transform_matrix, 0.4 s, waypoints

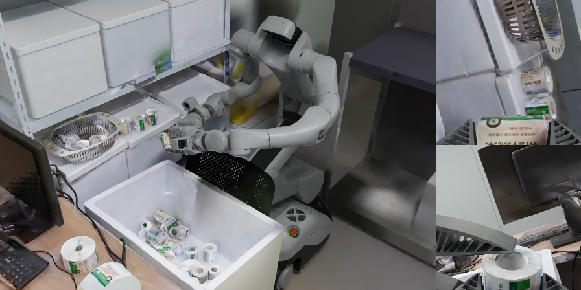R 500 -145 381, 99 16 2, 16 -93 -33, 48. L 519 -131 389, -3 -91 -42, -27 -40 88, 62. Camera 1482 1007 1381, -61 -56 -56, -67 74 0
right matrix: 0.038 0.161 0.986 0.500 -0.330 -0.930 0.164 -0.145 0.943 -0.332 0.018 0.381; gripper: 0.048
left matrix: 0.961 -0.273 -0.032 0.519 -0.143 -0.399 -0.906 -0.131 0.235 0.875 -0.422 0.389; gripper: 0.062

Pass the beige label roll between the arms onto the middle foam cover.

right matrix: 0.038 0.161 0.986 0.499 -0.330 -0.930 0.164 -0.144 0.943 -0.332 0.018 0.381; gripper: 0.041
left matrix: 0.961 -0.273 -0.032 0.519 -0.143 -0.398 -0.906 -0.131 0.235 0.876 -0.422 0.390; gripper: 0.074
